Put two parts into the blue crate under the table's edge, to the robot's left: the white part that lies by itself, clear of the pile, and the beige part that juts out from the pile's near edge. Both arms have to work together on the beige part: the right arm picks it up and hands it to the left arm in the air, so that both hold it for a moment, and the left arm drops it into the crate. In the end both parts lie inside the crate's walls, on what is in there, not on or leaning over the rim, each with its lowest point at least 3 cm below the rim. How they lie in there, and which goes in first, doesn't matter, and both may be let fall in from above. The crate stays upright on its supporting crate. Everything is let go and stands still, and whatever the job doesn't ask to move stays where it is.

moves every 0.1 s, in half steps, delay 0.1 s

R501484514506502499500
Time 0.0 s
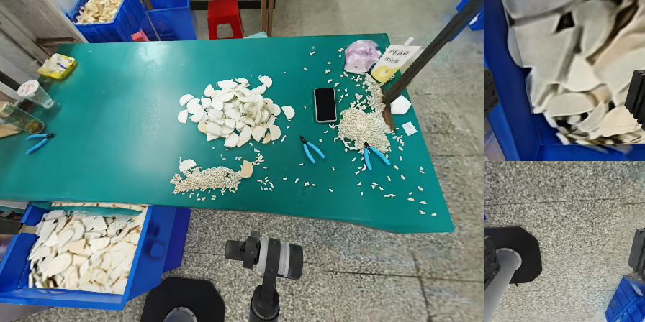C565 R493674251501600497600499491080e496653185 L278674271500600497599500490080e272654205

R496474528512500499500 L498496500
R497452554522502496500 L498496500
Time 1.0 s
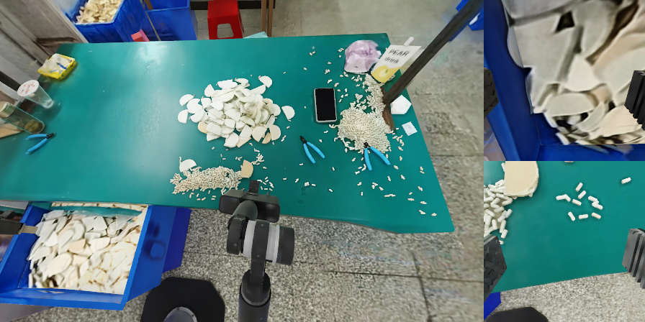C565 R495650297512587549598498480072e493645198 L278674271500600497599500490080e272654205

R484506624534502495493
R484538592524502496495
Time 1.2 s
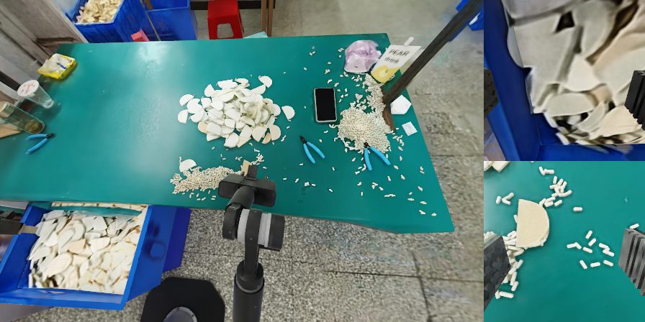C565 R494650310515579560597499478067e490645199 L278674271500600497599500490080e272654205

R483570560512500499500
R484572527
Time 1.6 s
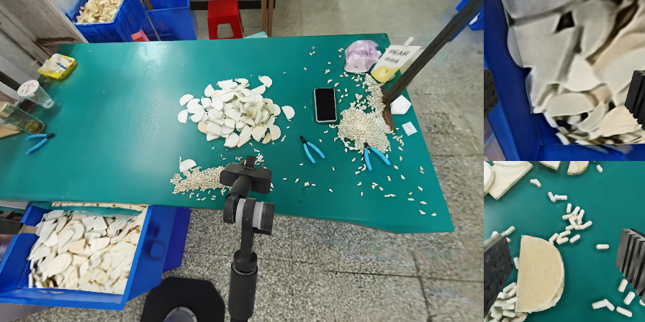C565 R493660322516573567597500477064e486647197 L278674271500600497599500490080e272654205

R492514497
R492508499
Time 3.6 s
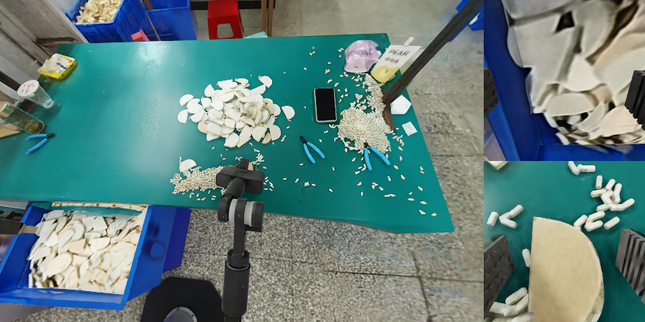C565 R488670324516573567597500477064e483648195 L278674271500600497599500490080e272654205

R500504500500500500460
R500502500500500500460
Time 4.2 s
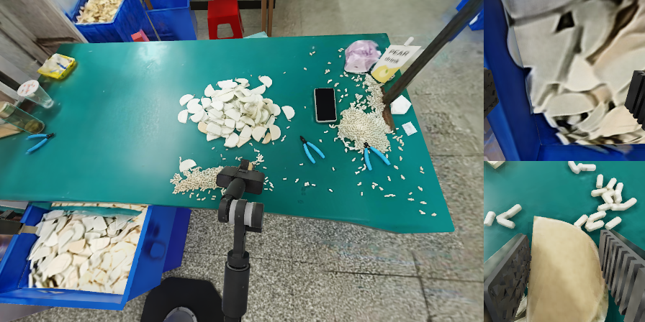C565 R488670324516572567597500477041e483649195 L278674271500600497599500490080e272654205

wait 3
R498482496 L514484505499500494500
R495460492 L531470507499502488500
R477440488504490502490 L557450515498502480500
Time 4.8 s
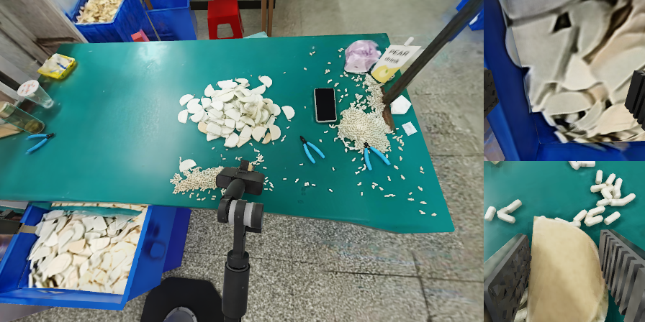C565 R488669323516573566597500477041e483649195 L280672271502600497599498489080e273653207

R458430483506482503490 L576436520496502472500
R440446479510468505490 L597432528497502466500
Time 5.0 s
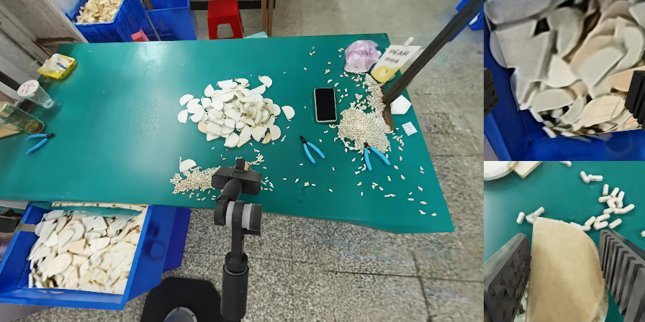C565 R483663322511572568598501482040e483649195 L287667272510599495599489488080e278650210

R424460476515456507490 L609432531497502464500
R421472471513454509490 L619440532495504462500
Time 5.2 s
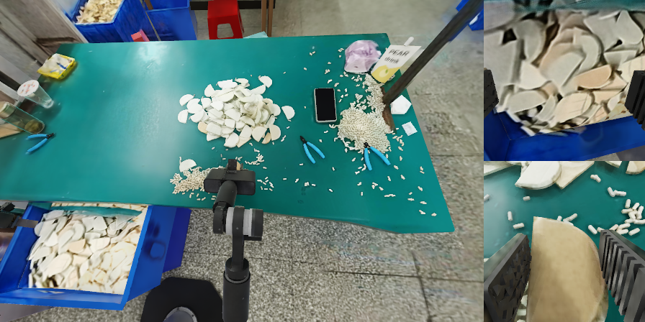C565 R475657320499569572600504497040e486649193 L297660275523597494597477488080e285646215

R417474473513454509490 L621448534495504462500
R417476473515454507490 L623458534495504464500
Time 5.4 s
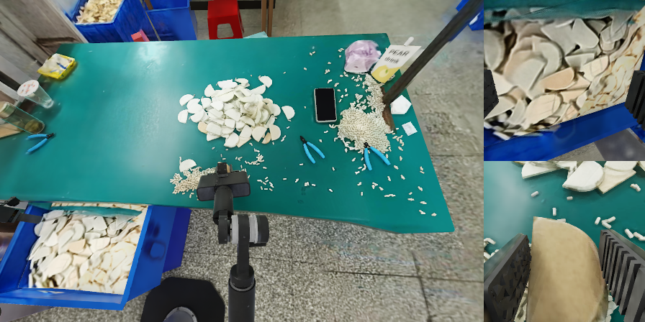C565 R466654317483565574598508516040e489651190 L309655278535593491592464488080e293641219

R415476471515454507490 L625466533495504464500e532474517
R415480471513454509490 L627472531495502464500e515482513
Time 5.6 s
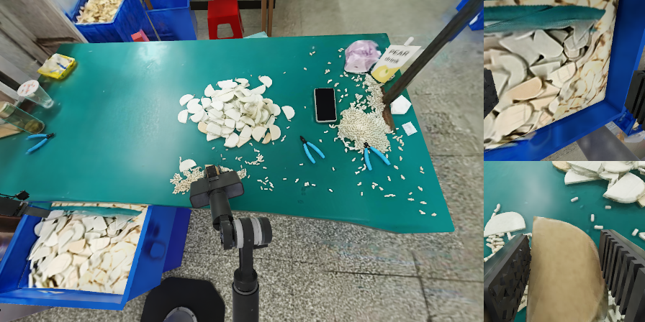C565 R456650314468560573594509534040e492652188 L322651281548587488586451487080e298638221

R417484473513454509490 L617478532495502466500
R415486471513454509490 L619478532495504466500
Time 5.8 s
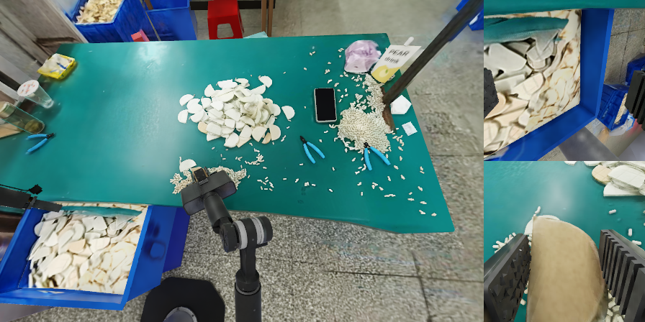C565 R446648311453555569586509551041e494652188 L335648285559580487579440488080e300635222

R413488471513454507490 L623474530495504466500e513480515
R411490471513454507490 L621474530495504466500e501482516
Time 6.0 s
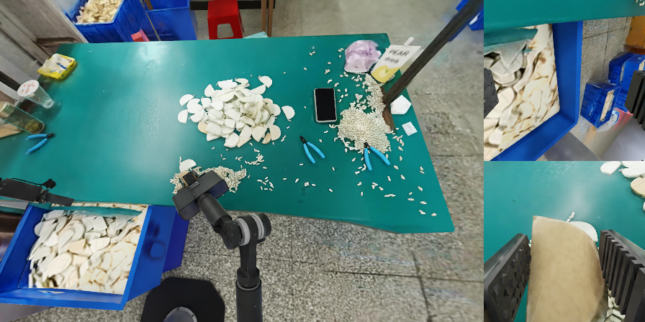C565 R437647307440550562575509566041e495651188 L349645289569571485570430488080e304633224

R409492472513454509490 L615480530495504466500
R407494470513454511490 L619482528493504466500
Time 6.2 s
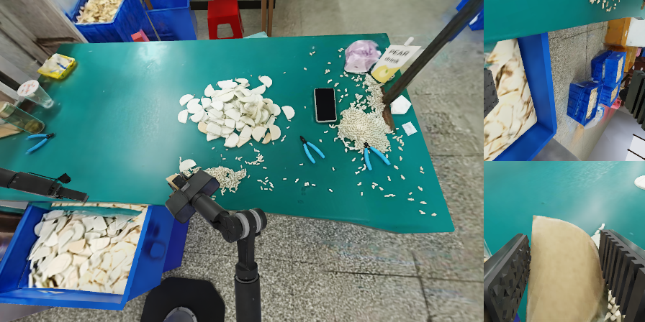C565 R428646304428546553562506578041e494650190 L361643292577561483560421489080e305631225

R409498472513454509490 L623484526493504466500e508472519
R418496475511460509490 L614496516496502480470e500478518
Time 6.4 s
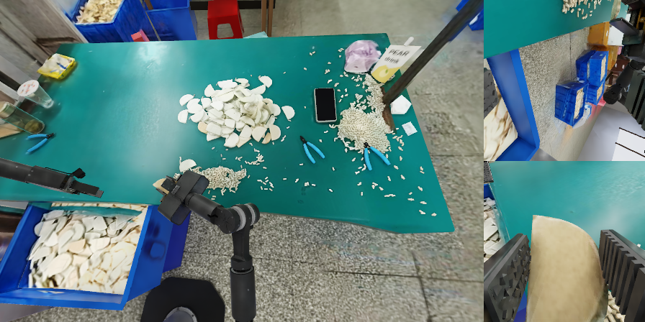C565 R418646301418541541547504588041e491649192 L375641295585550481549413490080e307628227

R426494478509466507490 L595514508500502496470
R446496483506474505490 L568512500500502500471
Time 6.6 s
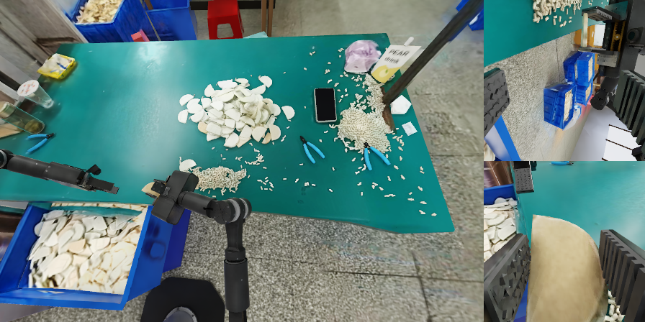C565 R410646298412537530533501594041e488647196 L386641297587545481544411491060e308625228

R465496491504484504490 L548506498500500500482
R484498497502492502490 L526504498500500500492e485498509
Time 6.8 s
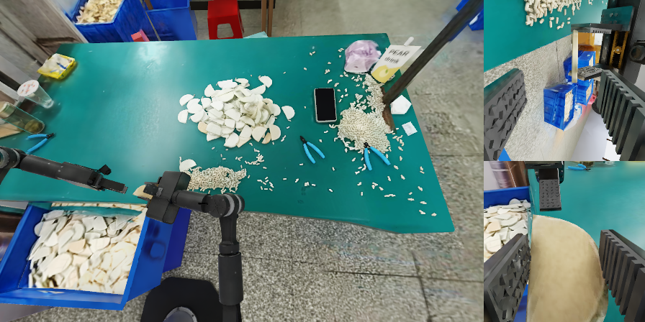C565 R405645296409535523525500597041e485645198 L392642297587545480544411491042e309623229

R494498501 L508502497e479502510
L496506500
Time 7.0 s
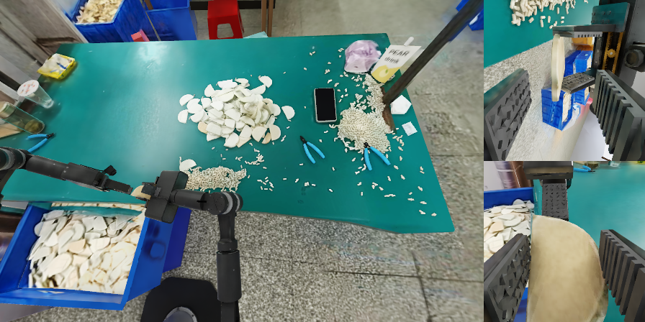C565 R403645296409534522523499597041e484645199 L396641296587544479543410490038e309623230

hold
hold
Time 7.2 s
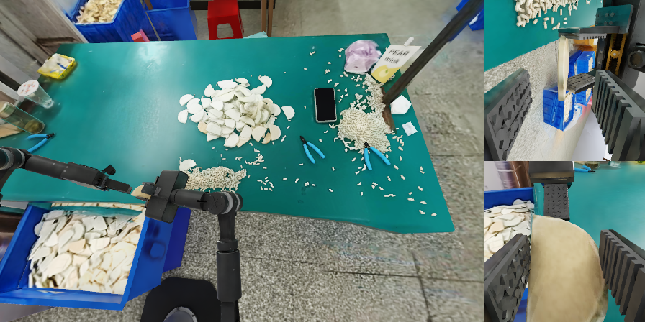C565 R403645296409534522523499597041e484645199 L395642297587545480544411490038e308623230

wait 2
L516508499504502500493
L532516497508504497493
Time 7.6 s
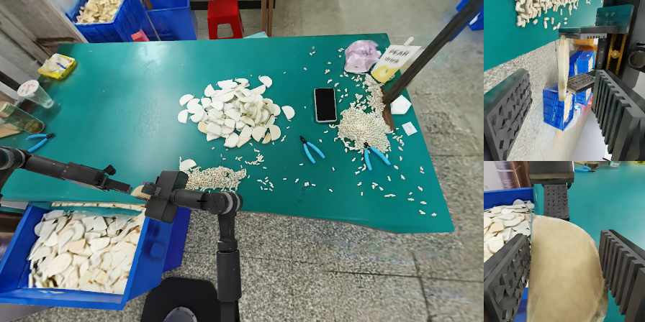C565 R403645296409534522523499597041e484645199 L395643297587545480544411489036e308623230

L538520493504504498493e491496509
L539520491500502500495e485496511
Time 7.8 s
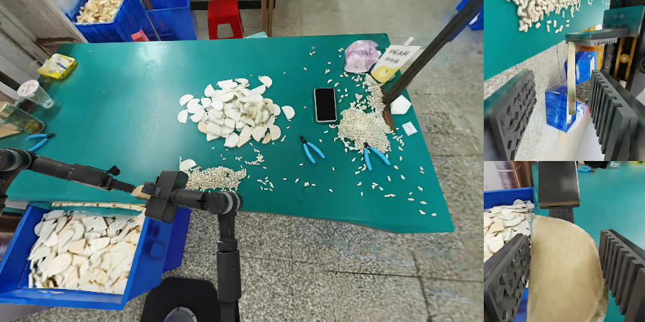C565 R403645296409534522523499597041e484645199 L399645297587544480542410487031e308623230

L529522491500500504494
L526518494500500502495
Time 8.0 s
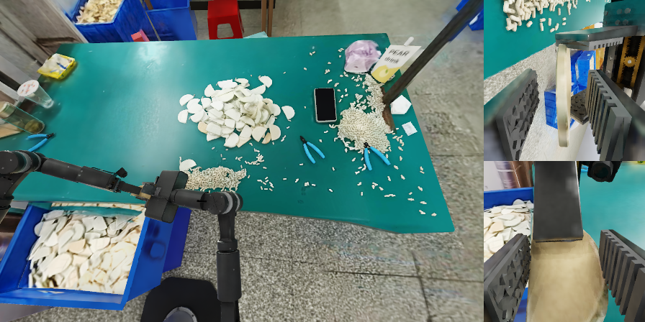C565 R403645296409534522523499597041e484645199 L403646296587545480543411486028e308622231

L518508494500500500473
L506502497500500500474e489498507
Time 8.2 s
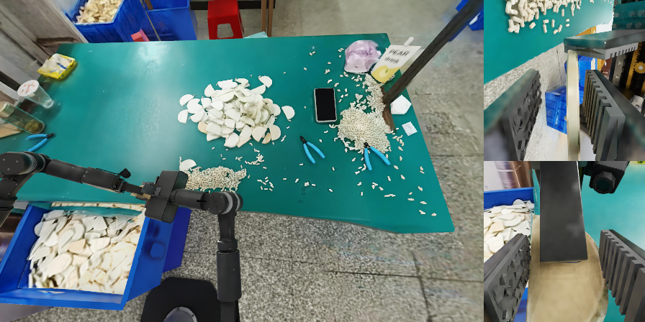C565 R403646296409534521523499597041e484645199 L405648295587545480543411487018e308622231

L500502500500500500490e485498507
L496504502
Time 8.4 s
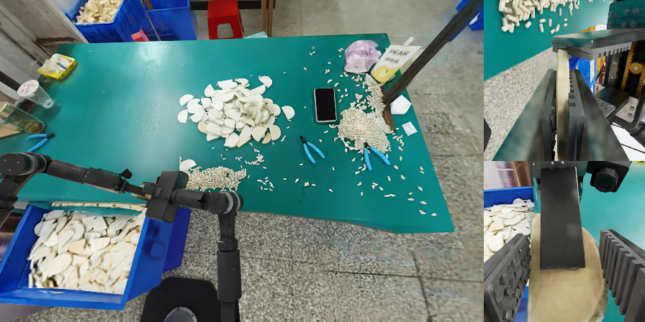C565 R404646296409534521522499597041e484645199 L406648295587545480543411488005e307622232

hold
hold
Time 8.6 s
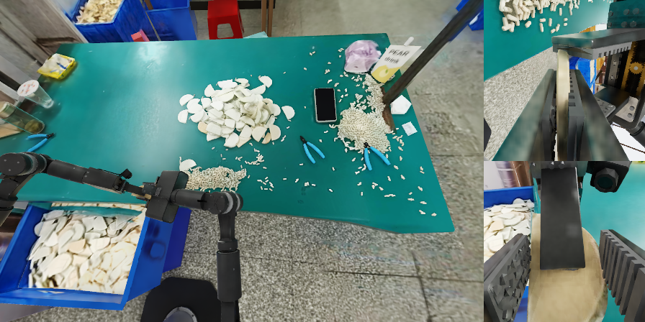C565 R404646296409534521523499597041e484645199 L406648295587545480543411487005e307622232

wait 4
R500500500500500500518
R500500500500500500518
R500500500500500500513
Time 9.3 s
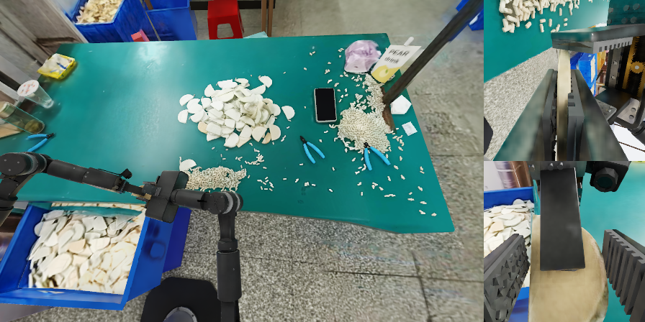C565 R404646296409534521523500597052e484645199 L406648295587545480543411486004e307622232

hold
hold
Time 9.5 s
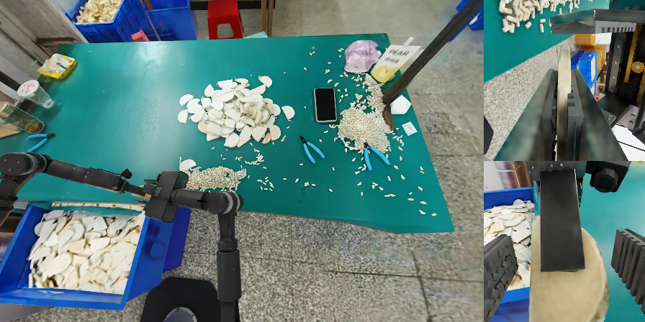C565 R403646296409534521523500597058e484645199 L406648295587545480543411486004e307622232

hold
R520494496 L482490504
R540486493 L462482507
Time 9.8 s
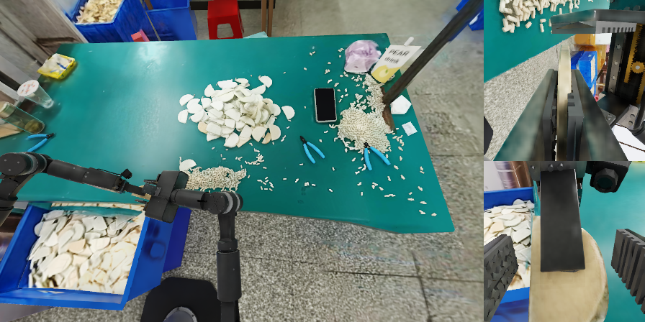C565 R404645296408534521522500597058e484645199 L405647295587545480543411486004e306622232

R556492499498510496500 L432484500503500508497
R565498507493518491500 L407490488503500514496e416534501
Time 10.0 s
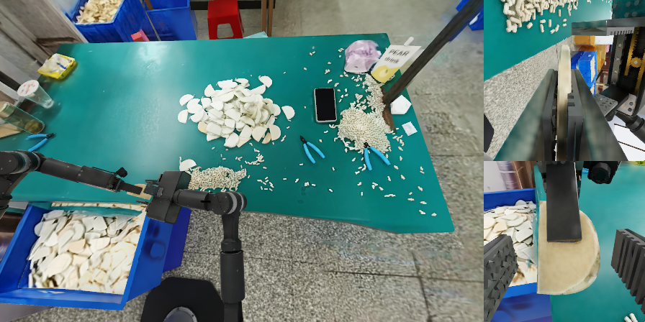C565 R408643295409534522523500597058e487645198 L401645296587546480544411486004e303623232

R564510517489530485506 L393508469506498524496e397548493
R556516525488540481506 L380528456509498533497
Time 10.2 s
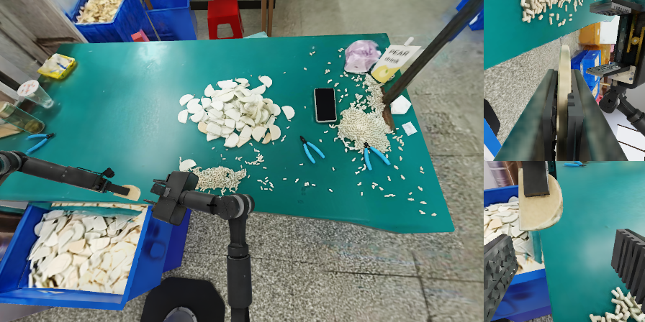C565 R414643296412539528532503595060e490646196 L391643294584551481549414485004e295627232

R550520524486540481506 L385530452509498531497
R550522526486540479500 L385528450507498532497
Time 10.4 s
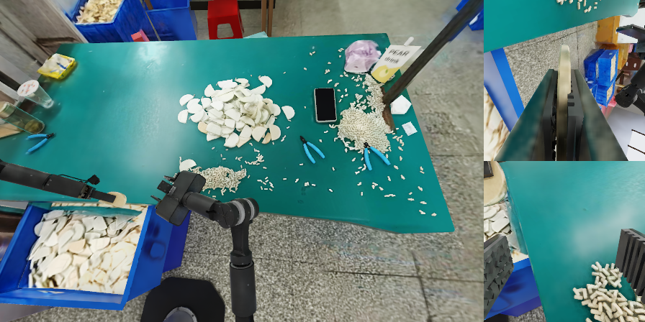C565 R420645299421547539547505588065e493647194 L379646288577561483559421483004e286632230

R551522530486540479506 L385526448507500532497
R549520528486540481505 L385524450507500532497
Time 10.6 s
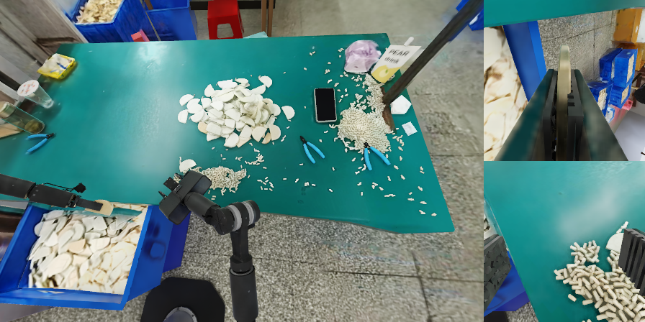C565 R426648302432555548561506579069e494647194 L367649283569570484568429482004e278636228

R543518528486540481506 L385530450507498534497
R539518531486540479505 L387536449507498534497
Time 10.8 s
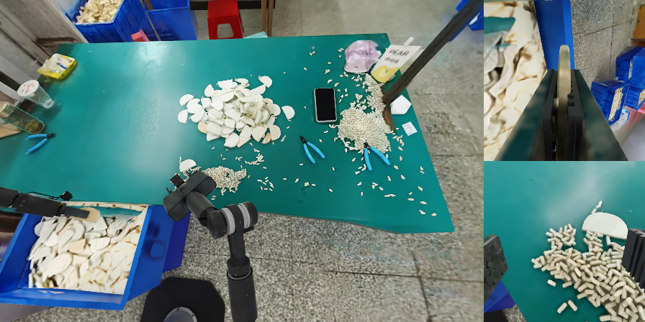C565 R432651306445563554573505568073e494647194 L355651277560578486576438481004e271638226

R527518536488538481505 L396556455507500536497
R518520541489536483500 L402572458507500536497
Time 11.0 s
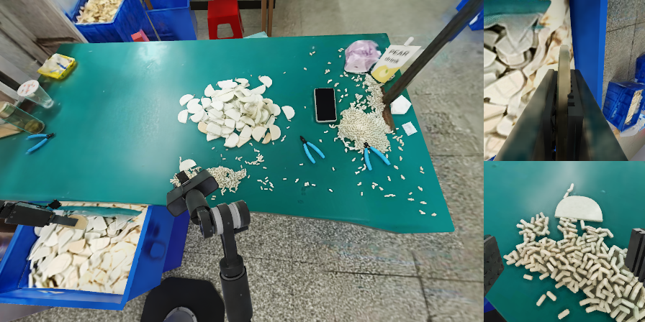C565 R437654309459570559583502556077e492646196 L344656272550586489583449480004e264640223

R495530555493520491500 L425576466507498532497e465526465
R474534568 L442578475504498528497e477526466
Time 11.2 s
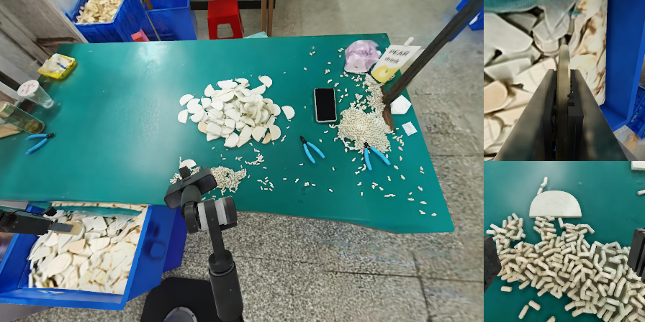C565 R438656314470574560589500545079e487644199 L334663269538592492589461479004e259642220

R474530552 L466562481502500518497
R477518532 L479544488501500512497
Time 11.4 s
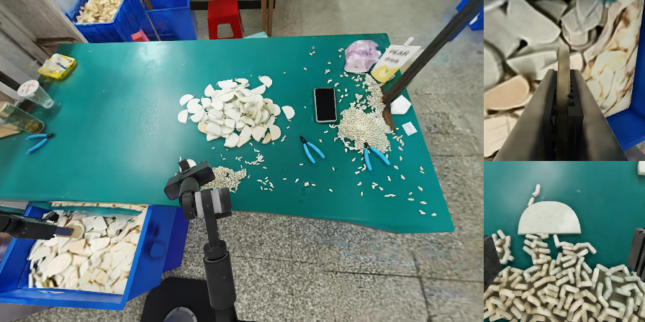C565 R436660321471574560589499545079e483642202 L330671267530595493593469479004e257644217

R487508515 L490522495501500506537
R496500504 L498506496500500502537
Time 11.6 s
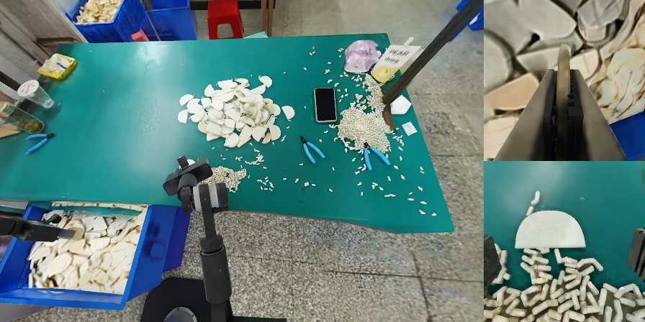C565 R434662324470574560589500545079e481640204 L327674266526596494594473479011e256645216

L500500500500500500523
hold
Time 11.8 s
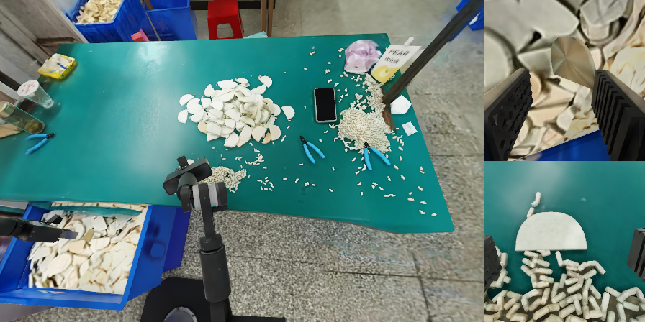C565 R434662324470574560589500545079e481640204 L327675265526596494594473479039e256645216

hold
hold
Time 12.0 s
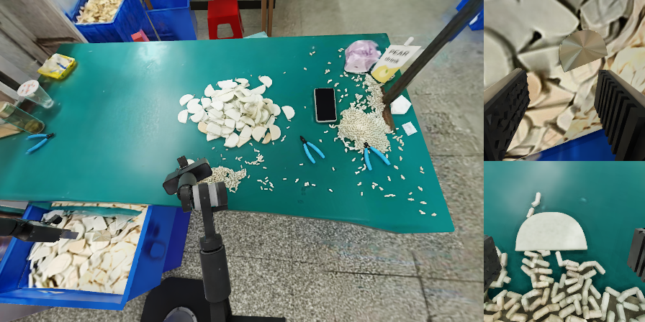C565 R434662324470574560589500545079e481640204 L327675265526596494594473479041e256645216

hold
hold
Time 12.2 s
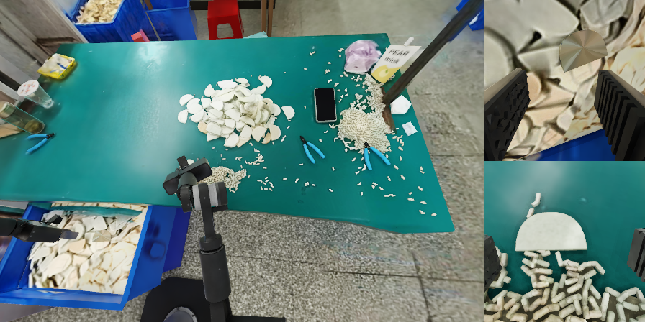C565 R434662324470574560589500545079e481640204 L327675265526596494594473479041e256645216

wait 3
R490512503 L482496506500498504504
R480522506 L467494509501498508500
R476526506 L443488517503496512512
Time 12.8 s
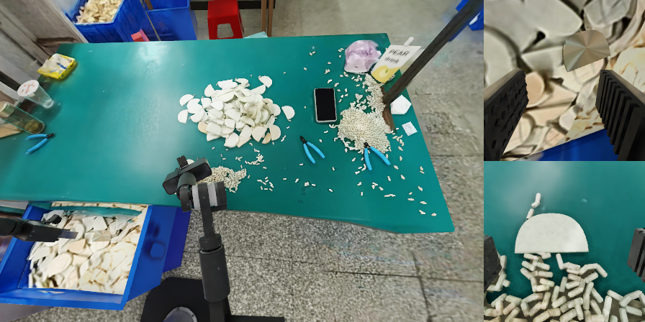C565 R433663325470574560590499545079e480640204 L325675266524597494594475479043e255644216

R479524508 L426484524503494516511
R485520511 L408480530506494520517
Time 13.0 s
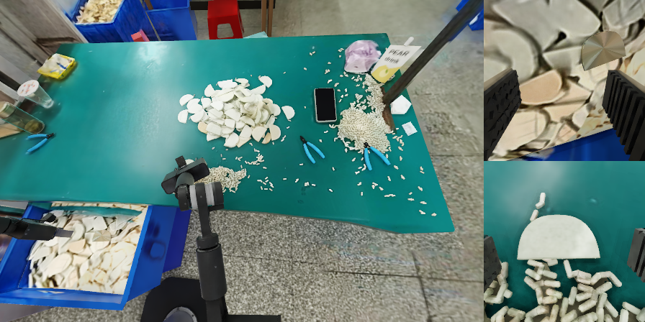C565 R430665326470574560590499545079e478640204 L319674267520598495596480480053e252643217

R489516513 L398478533506492522513
R491514515 L408480530504492520512
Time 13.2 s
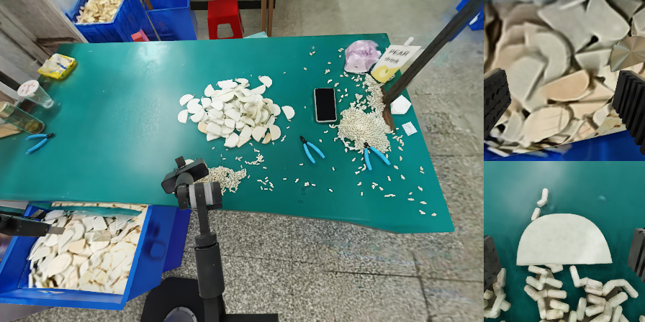C565 R429668327470574560589500545079e477640205 L309672270513599497598487482066e248640218

R491514513 L422484527503494516509
R495514506 L445488519503496512507e486490503
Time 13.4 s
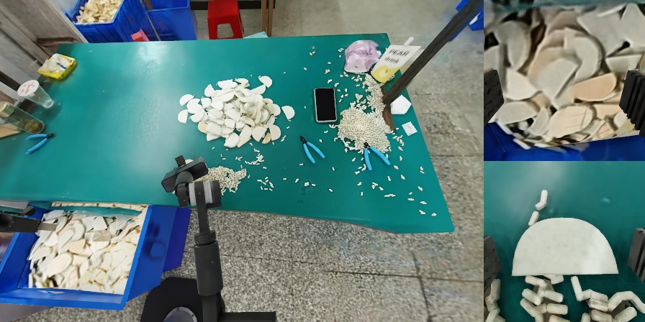C565 R428669328470574560589500545079e476639205 L300670273506600498599494485074e244637219

R498514502 L463492513503498508500e494496501
R500508500500500500460 L486496505
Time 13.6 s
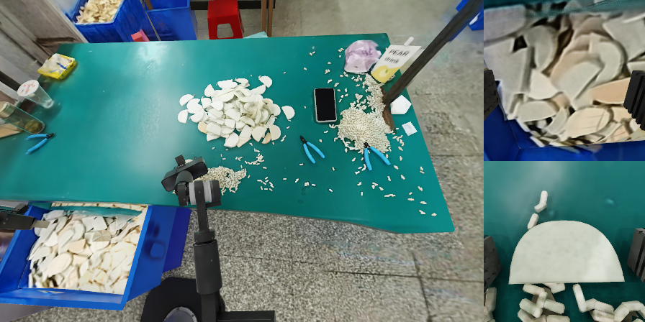C565 R428670329470574560589500545079e475639206 L294669275501600500599498486079e242636220

R500504500500500500460 L494498501
R494508495498498500460
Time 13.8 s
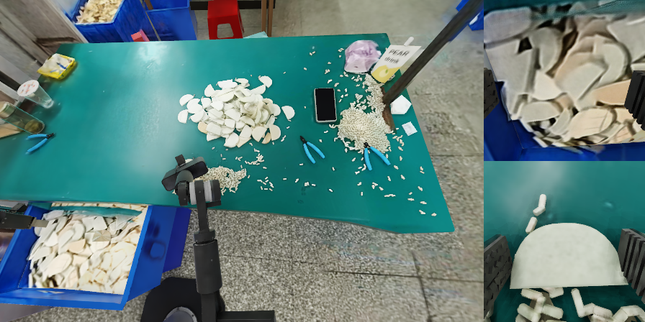C565 R428670329470574561589500545063e475639206 L294669276501600500599499486079e242636220

R496502496498498500460
R500502500500500500460
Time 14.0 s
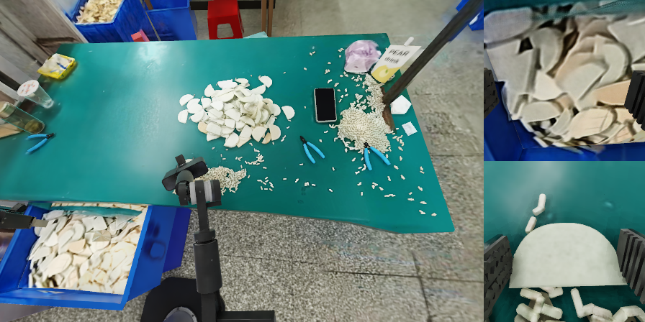C565 R428670329470574560589500545063e475639206 L294669276501600500599499486079e242636220

R500502500500500500460
hold
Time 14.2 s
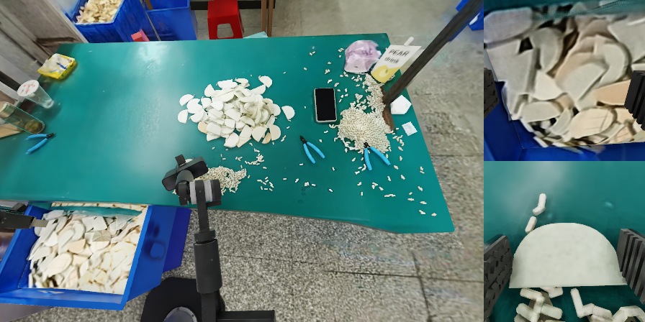C565 R428670329470574560589500545063e475639206 L294669276501600500599499486079e242636220

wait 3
R503482492
R507462483
R489444465
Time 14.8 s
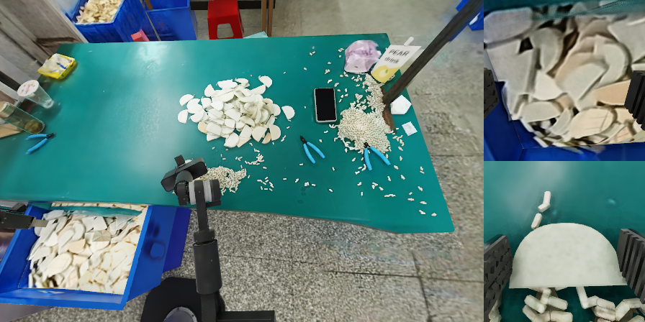C565 R428668328470574559589500545063e476639206 L294669276501600500599499486079e242636220

R471432448502498500490
R436452435502492500490
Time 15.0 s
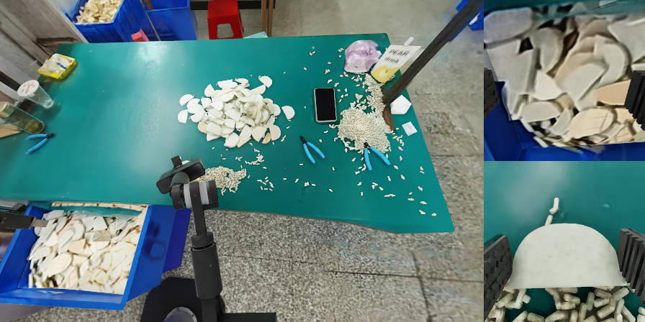C565 R427662323470575559589500545063e476640205 L294669276501600500599499486079e242636220

R411474427500490498490
R397488422498490500490
